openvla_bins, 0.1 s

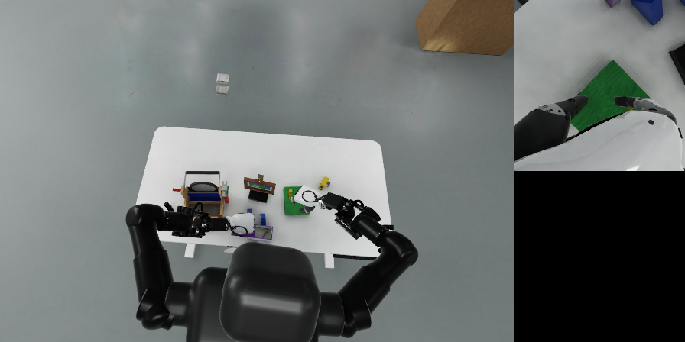R 182 160 1213, -25 54 80, -72 -66 22, 30, tips -19 116 201, -19 171 220, -32 110 174, -53 115 167, -72 125 156. L -59 254 1188, -5 45 89, 100 2 5, 25, tips 30 113 189, 33 175 200, 39 126 148, 60 131 142, 82 134 135. Camera 1247, 1 -41 -91

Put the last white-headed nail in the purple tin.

135 116 136 133 129 125 106 128 128 128 128 128 128 128 128 128 128 128 128 128 128 128 128 128 128 128 128 128 1 128 128 128 128 128 128 128 128 128 128 128 128 128 128 128
